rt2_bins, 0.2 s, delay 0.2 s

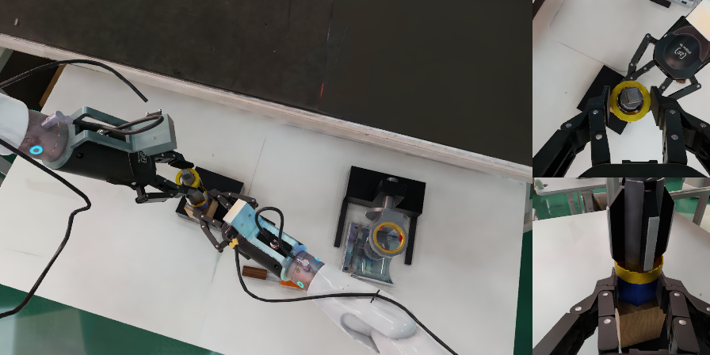R 456 187 121, 41 87 -27, 91 -42 0, 35. L 457 189 242, 21 -52 -83, -92 -38 1, 41. Camera 232 5 931, 34 7 -94, 20 -98 0

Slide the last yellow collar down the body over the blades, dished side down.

0 128 128 128 128 128 128 255 127 129 126 128 128 128 255
